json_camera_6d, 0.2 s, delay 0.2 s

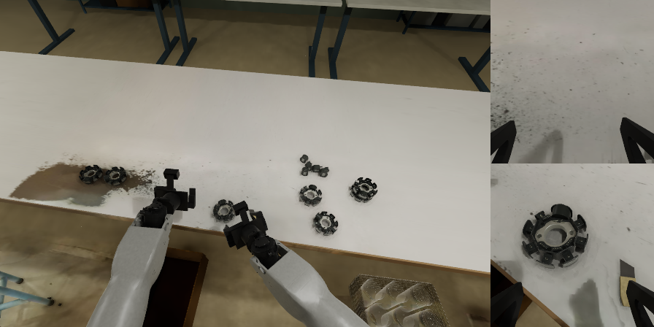R -19 198 825, -35 -18 92, 89 -37 27, 89. L -227 95 864, 9 -26 96, 99 8 -8, 89. Base. Head 0 53. Camera 836, -1 -60 -80
{"right": {"position": [-0.019, 0.198, 0.825], "rotation": [-0.288, -0.913, -0.289, 0.890, -0.367, 0.270], "gripper": 0.089}, "left": {"position": [-0.227, 0.095, 0.864], "rotation": [0.057, -0.961, -0.270, 0.994, 0.080, -0.076], "gripper": 0.089}, "base": [0.000, 0.000, 0.000], "head": [0.000, 0.917]}

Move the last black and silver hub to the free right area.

{"right": {"position": [-0.031, 0.196, 0.832], "rotation": [-0.286, -0.913, -0.290, 0.889, -0.366, 0.274], "gripper": 0.090}, "left": {"position": [-0.244, 0.089, 0.867], "rotation": [0.058, -0.962, -0.267, 0.994, 0.081, -0.073], "gripper": 0.090}, "base": [0.000, 0.000, 0.000], "head": [0.000, 0.918]}
